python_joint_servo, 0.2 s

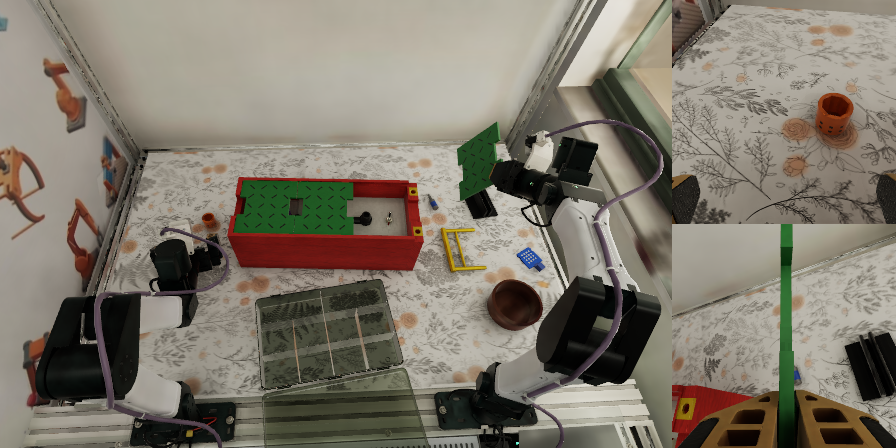R joints -20 90 74 -24 -31 9, 441 -374 225, 79 25 -56, -3 -90 -43, 6. L joints 1 90 23 41 -11 -2, 386 339 65, 88 19 -43, 20 -98 -1, 93. Camera -102 16 879, 54 -3 -84, -5 -100 1
right.servo_j([-0.346, 1.568, 1.292, -0.427, -0.535, 0.159])
right.gripper.move(0.006)
left.servo_j([0.012, 1.572, 0.402, 0.722, -0.185, -0.037])
left.gripper.move(0.093)

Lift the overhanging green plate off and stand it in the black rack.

right.servo_j([-0.360, 1.678, 1.447, -0.582, -0.441, -0.090])
right.gripper.move(0.000)
